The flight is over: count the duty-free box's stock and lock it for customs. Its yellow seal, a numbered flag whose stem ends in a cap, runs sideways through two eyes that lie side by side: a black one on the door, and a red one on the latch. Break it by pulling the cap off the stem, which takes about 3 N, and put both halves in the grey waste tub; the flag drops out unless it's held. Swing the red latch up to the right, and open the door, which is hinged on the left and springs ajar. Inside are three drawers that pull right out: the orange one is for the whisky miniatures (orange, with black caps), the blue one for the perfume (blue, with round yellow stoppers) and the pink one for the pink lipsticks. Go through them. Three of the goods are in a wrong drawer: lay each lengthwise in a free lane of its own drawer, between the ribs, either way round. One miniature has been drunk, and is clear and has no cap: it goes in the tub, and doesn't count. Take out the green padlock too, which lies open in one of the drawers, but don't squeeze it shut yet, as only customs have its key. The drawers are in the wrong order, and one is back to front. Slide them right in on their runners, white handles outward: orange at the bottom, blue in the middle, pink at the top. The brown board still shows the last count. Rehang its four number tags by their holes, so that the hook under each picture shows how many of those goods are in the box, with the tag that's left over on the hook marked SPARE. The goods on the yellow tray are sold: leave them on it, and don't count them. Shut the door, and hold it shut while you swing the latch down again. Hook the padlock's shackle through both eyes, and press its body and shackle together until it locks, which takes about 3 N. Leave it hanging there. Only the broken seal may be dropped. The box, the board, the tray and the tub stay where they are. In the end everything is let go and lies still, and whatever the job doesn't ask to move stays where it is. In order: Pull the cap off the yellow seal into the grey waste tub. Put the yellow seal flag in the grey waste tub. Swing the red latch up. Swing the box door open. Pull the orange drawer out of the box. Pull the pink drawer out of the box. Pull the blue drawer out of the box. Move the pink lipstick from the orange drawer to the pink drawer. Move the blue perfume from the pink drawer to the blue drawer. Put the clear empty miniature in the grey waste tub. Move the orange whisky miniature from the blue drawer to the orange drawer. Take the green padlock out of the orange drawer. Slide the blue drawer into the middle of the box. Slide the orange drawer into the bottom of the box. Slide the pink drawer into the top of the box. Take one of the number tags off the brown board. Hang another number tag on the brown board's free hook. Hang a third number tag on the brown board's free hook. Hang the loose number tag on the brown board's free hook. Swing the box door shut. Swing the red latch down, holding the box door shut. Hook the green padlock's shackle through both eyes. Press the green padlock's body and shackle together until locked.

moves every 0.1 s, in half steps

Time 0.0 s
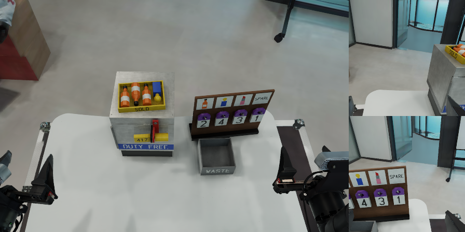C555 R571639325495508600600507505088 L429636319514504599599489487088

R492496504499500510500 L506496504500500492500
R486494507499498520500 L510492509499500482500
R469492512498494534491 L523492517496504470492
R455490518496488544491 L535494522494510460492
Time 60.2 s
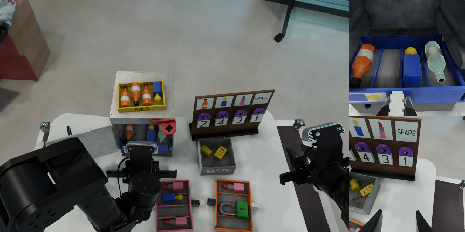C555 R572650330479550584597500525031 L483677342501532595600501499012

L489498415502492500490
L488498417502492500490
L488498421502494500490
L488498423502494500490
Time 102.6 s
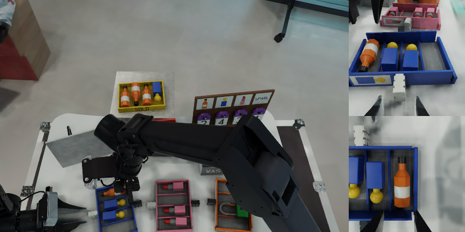C555 R468685323470595494478499598029 L446693305593531521523499403030

R498496500
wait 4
R490512501
R482526503500500502500
R480544501
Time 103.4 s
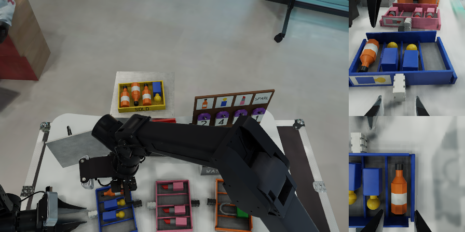C555 R466685323468595494477498597029 L446693305593531521523499403030

R482554499
R486548497
R490542495
R496528496
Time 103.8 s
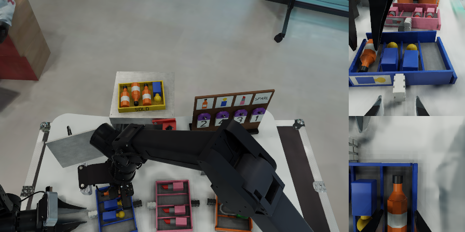C555 R463693322468595494477499597029 L446693305593531521523499403030

R500520498
R502512500
R502512500
R502510500498502496472
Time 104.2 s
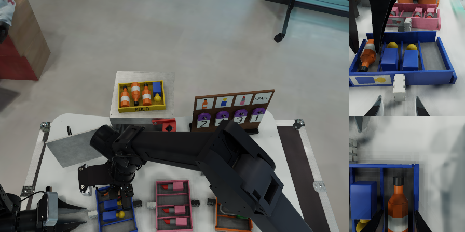C555 R463694322468595494477499597024 L446693305593531521523499403030

R502510500498502496472
R504508498498500498482
R504508498500500498482
R504508500500500498482
R504508500
R504506500
R504506500
R502506500
R504506500
R504506500
R502506500
R502506500
R504506500
R504506500
R502506500
R502506500
R504506500
R506488498
R510472497498500496490
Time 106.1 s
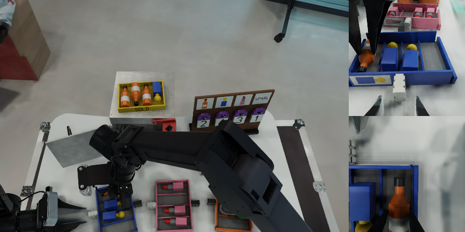C555 R463694322469595493477500597019 L446693305593531521523499403030

R510458497
R504442500
R506442500508500504490
R518454493510500503490
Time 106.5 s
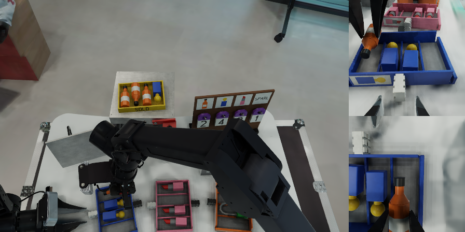C555 R466688321472596493477501597019 L446693305593531521523499403030

R543468478508500498490
R560474467506500498490
R578474470504502498490
R587474477504504500490
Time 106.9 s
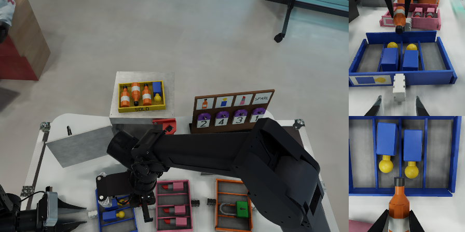C555 R481686313476597494478501597019 L446693305593531521523499403030

R600476501502510502490
R605478522500514504490
R604480536500516508490
R602480540499516510490
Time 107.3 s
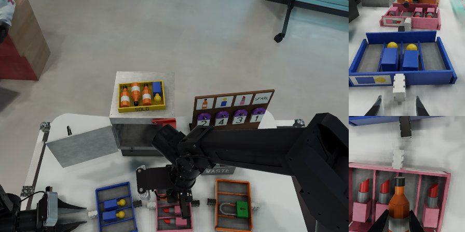C555 R504684316476597495489502599019 L446693305593531521523499403030

R602486540499516510490
R604490538501514510490
R605498530504512508490
R605502526505512510490
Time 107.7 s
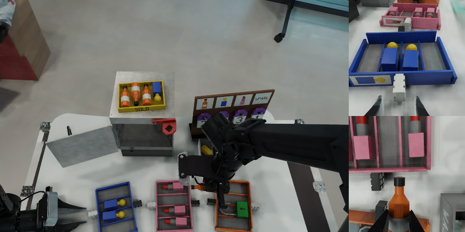C555 R523685322473596497500503600019 L446693305593531521523499403030

R599508519506512508490
R593510515508510508490
R570506510506506506490
R548500509504504504490
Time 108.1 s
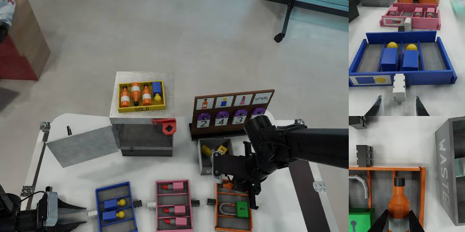C555 R544689323471596502510501600019 L446693305593531521523499403030

R520494507
R502492504
R494492504
R494492504
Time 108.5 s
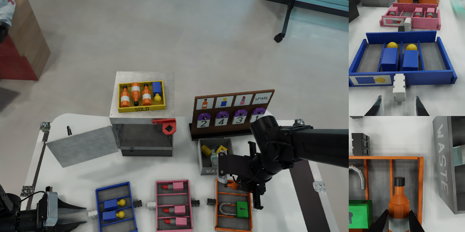C555 R546689324471596502510501599019 L446693305593531521523499403030

R494490504
R494490504
R496494504
R498496502
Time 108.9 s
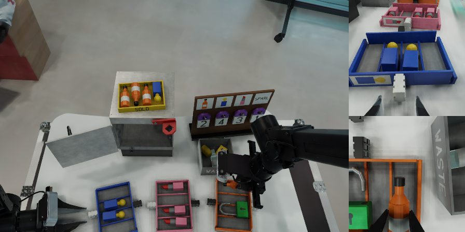C555 R545688324469595503510500600019 L446693305593531521523499403030

hold
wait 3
R500510506
R499520512504500500490
R499530510
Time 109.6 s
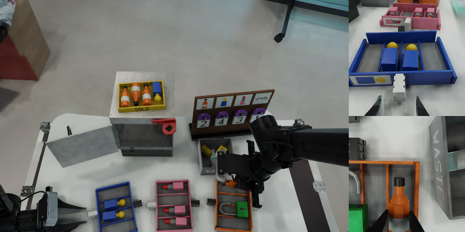C555 R545689325469595503509500600019 L446693305593531521523499403030

R500532504
R502532498498502500490
R502530496
R502520496
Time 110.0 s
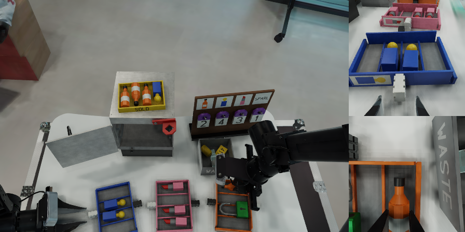C555 R545694325468595503510500600019 L446693305593531521523499403030

R502510498
R504510498498500496514
R504510498498500496510
R504510496500500496507
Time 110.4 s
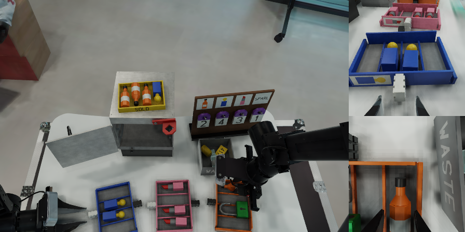C555 R545695325468595503510500600028 L446693305593531521523499403030

R504506498
R502504500
hold
hold
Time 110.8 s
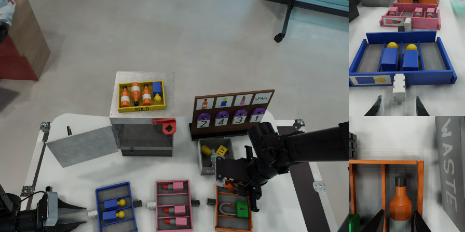C555 R545696324469595503510500600028 L446693305593531521523499403030

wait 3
R500484494498500502500
R499466490496498504500
R503452474497496514511
R508448460499496524511
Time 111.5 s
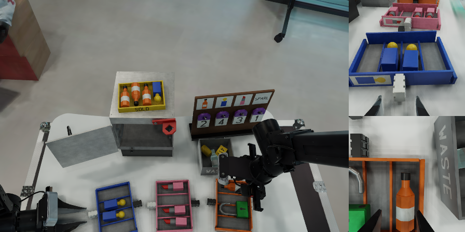C555 R546690322466594503509500600035 L446693305593531521523499403030

R517462437500494528521
R522476423502492530516
R522488435503496522508
R517494453501502516500
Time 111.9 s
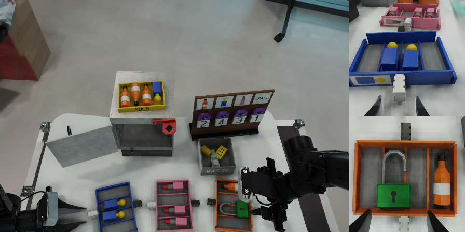C555 R552686310453588504509500600053 L446693305593531521523499403030

R505496476501502510500
R497496490500500506500
R494494498
R494496498
R494496498
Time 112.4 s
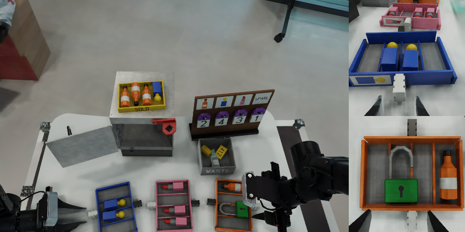C555 R553686309452588505511500599053 L446693305593531521523499403030

R494496498
R496496498
R498498498
hold
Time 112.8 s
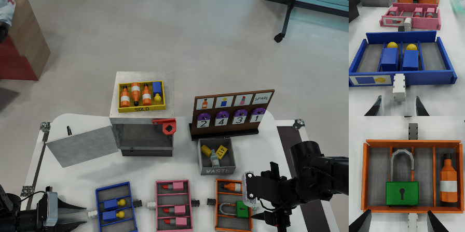C555 R552685308450587505510500600053 L446693305593531521523499403030

hold
hold
R492512508504500500500
R485526515506498500500
R479538517
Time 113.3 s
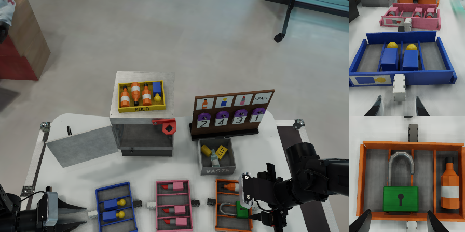C555 R550689309450586505508499600053 L446693305593531521523499403030

R477542513
R480538503500500498500
R484534497498500498500
R494520500
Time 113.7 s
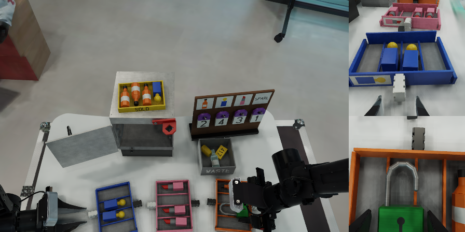C555 R546695309449586503507500600053 L446693305593531521523499403030

R502510502
R504504504
R504504502
R504504502500502496460
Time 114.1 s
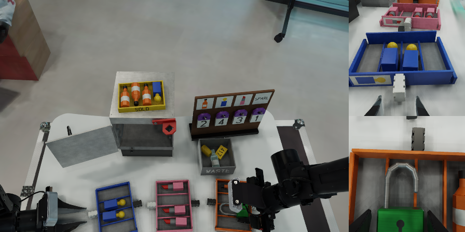C555 R546695309449586504507500600047 L446693305593531521523499403030

R504504502500502496460
R504504500500500498460
R504504500500500498460
R504502500500500498460
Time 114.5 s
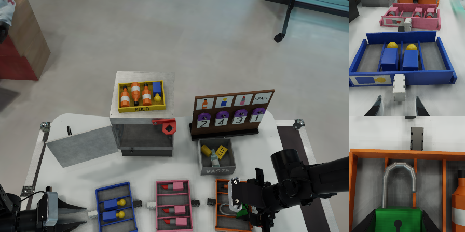C555 R546695309449586504508500600042 L446693305593531521523499403030

R504502500
R504504500
R504504500
R504502500
R504502500
R504504500
R504504500
R504502500
R504502500
R504504500
R504504500
R504502500
R504502500
R504490494496500496490
R507476488494500496490
R503460490
R498450498498502502490
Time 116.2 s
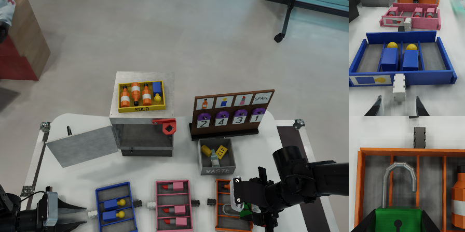C555 R547691308452588502508502600042 L446693305593531521523499403030

R505460516500518500490
R516474531500534500490
R535488548494562498490
R549492563492584498490
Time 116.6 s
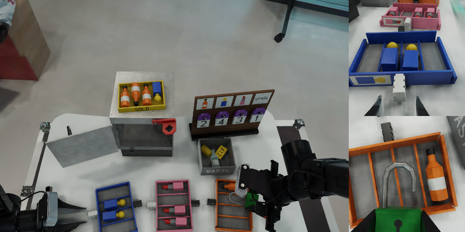C555 R552688314457590513535503594042 L446693305593531521523499403030

R556484569494592502490
R558474569500594508490
R544478578508586506490
R529486588514578505490
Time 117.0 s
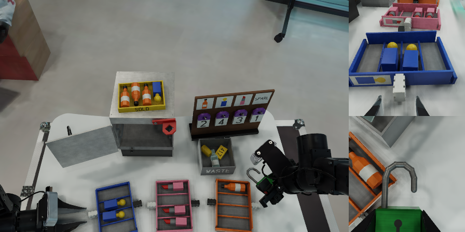C555 R563686326471590533580503560042 L446693305593531521523499403030

R505500588516566503490
R489508588518556501490
R481508563514538503490
R480504543510524505490
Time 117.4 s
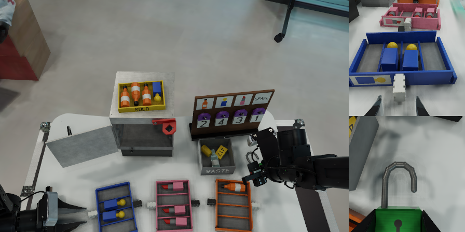C555 R561690337485588545594499533042 L446693305593531521523499403030

R487498525506512504490
R493492516506506504490
R497490514506502502490
R495490512
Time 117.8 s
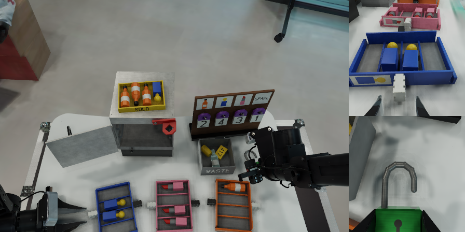C555 R561690338486588546595500530042 L446693305593531521523499403030

R495490512
R495490512
R495492510
R498494506
R498496504
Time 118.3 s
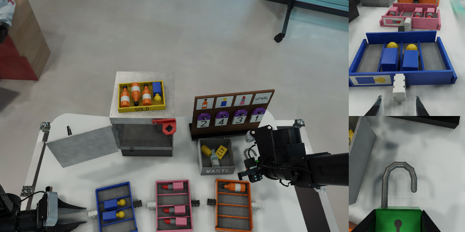C555 R560690339486587547596499530042 L446693305593531521523499403030

hold
hold
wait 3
R500508504502500500490
R500518508504500500490
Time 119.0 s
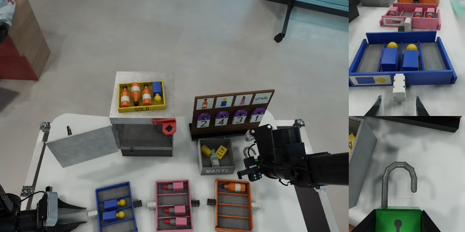C555 R560690340485586549595500530042 L446693305593531521523499403030

R500528504
R500532500
R500532496498500500490
R503532490
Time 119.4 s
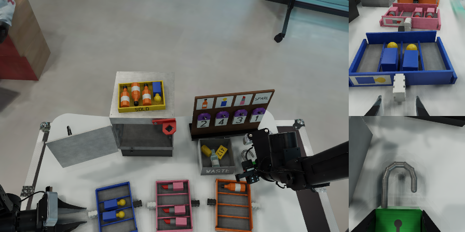C555 R560695340485586549595500530042 L446693305593531521523499403030

R503522490
R500510494
R500504498498500500514
R500504496496500500514
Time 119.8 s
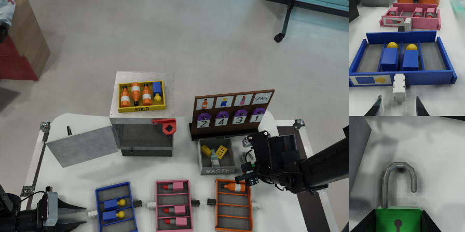C555 R560697340485586549595500530048 L446693305593531521523499403030

R500504496496500500511
R503508490
R502506492
R500504494
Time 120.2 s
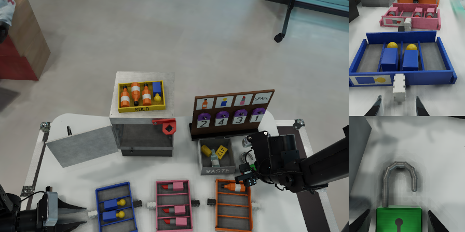C555 R560697340485586548595500530054 L446693305593531521523499403030

R500502498
hold
hold
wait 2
R502492496 L504502504504496500500
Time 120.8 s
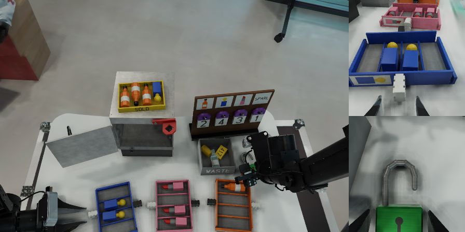C555 R560697340485587548595500530054 L446693305593531521523499403030

R502482492496500500500 L505506510506496500500
R500470498498500500500 L513506517508496500500
R500466504502500500500 L521506519506496498500
R500478504 L523506515
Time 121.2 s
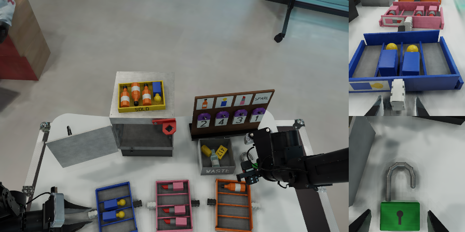C555 R560692339485587547595500530054 L450695306592531523524502403030

R500492502 L521504515502498498500
L516502509498500498500
L512500503
L506498500
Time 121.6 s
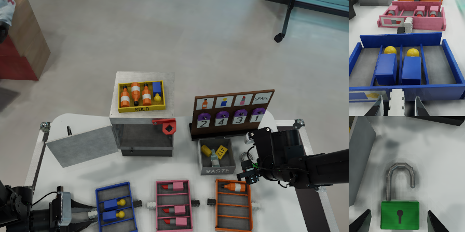C555 R560692339485587547595500530054 L453696307592531522523501403030

L502496502
L502496504
L502496504
L500496504
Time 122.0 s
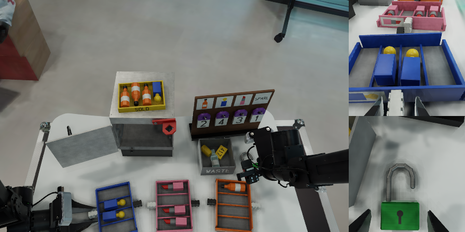C555 R560692340485587548595500530054 L453696307592531523524500403030

L500496504
hold
hold
hold
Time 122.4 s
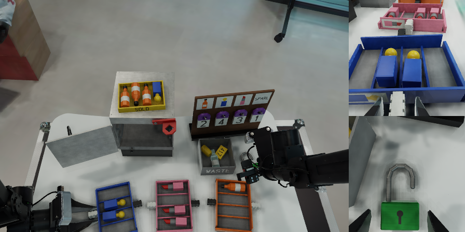C555 R560692340485587548595500530054 L453696307593530523524501403030

hold
R496498494500486504500 L500500500500500500470
R491498487500472506500 L500500500500500500470
R491494483501452510494 L500500500500500500484
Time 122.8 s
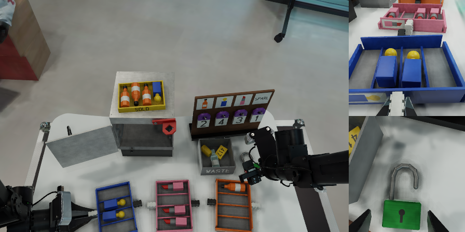C555 R559691339478586546592503539053 L453696307593530523524501403012

R495490482503440512494 L500500500500500500489
R503486478507436514492 L500488500498500500489
R504486472511434517494 L500476500498500500489
R506494458511440521492 L508460506
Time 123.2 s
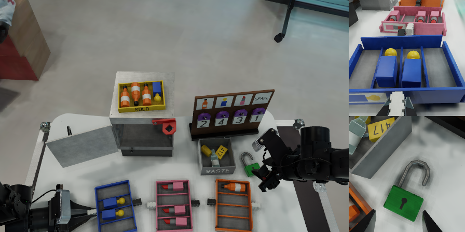C555 R562689336455581538572508569043 L453693307592530523524501403012

R509498448513446525495 L513454511500498502490
R511502443512454529494 L525448519
R511502441512458531495 L533446526502496502490
R505502442514462531495 L540442530
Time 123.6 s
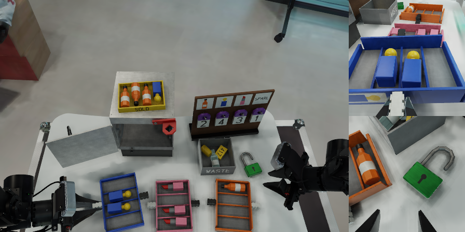C555 R566689328436571529552513584036 L458684308592531523524502403012

R501500444514466531500 L544440532498494500490
R495500448516468533500 L552432539498488500490
R491498451518470533500 L560426543498484502490
R482498455520470535500 L560424543500474500490
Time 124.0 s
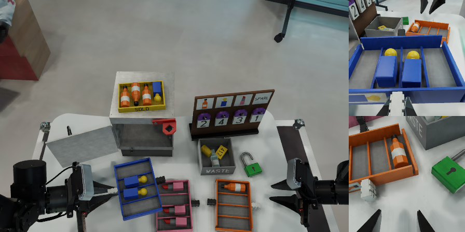C555 R568692318418554519530511595034 L470670313591533527528501404012

R478496459522472535500 L558428539500464498490
R476496461522476533500 L546440533502456496490
R478496465520478531500 L535448528504452496490
R481498475515484525500 L523460521504452496490
